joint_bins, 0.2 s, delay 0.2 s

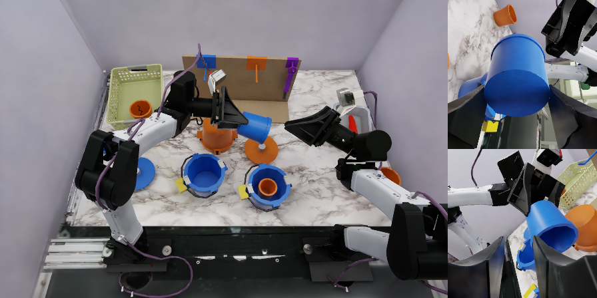R joints -1 70 26 71 -59 65, 276 -145 293, 47 85 23, 72 -22 -66, 35. L joints -23 104 69 18 65 -53, 331 -11 234, 2 -99 -14, -37 -13 92, 71. Camera -109 44 852, 49 -1 -87, -1 -100 0

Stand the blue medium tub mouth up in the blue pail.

131 129 129 125 131 126 96 128 141 126 174 127 96 87
